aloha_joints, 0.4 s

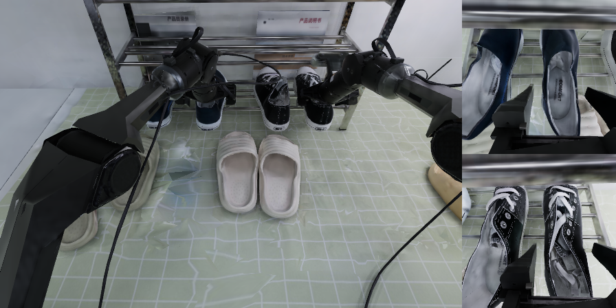R joints 8 129 -112 -4 39 10, 588 -221 108, 59 2 -80, 3 -100 -1, 100. L joints -24 138 -135 16 58 -31, 572 85 122, 57 -1 -82, -2 -100 0, 100. Camera 9 26 518, 68 0 -73, 0 -100 0
[-0.426, 2.405, -2.362, 0.279, 1.010, -0.541, 0.99, 0.133, 2.243, -1.950, -0.074, 0.678, 0.171, 0.99]

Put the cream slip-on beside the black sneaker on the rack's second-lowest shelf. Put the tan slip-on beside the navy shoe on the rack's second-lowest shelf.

[-0.449, 2.237, -2.150, 0.296, 0.997, -0.573, 1.00, 0.146, 2.106, -1.816, -0.089, 0.701, 0.197, 1.00]
